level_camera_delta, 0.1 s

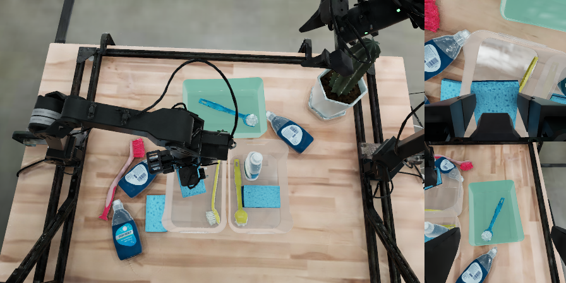R 199 576 391, -68 73 3, 5 0 100, 79. L -65 798 190, 0 100 -6, 97 1 23, 53. Camera 939, 0 95 30, 100 0 0

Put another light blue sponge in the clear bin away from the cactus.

R500500500500500500501 L512507451503524505459
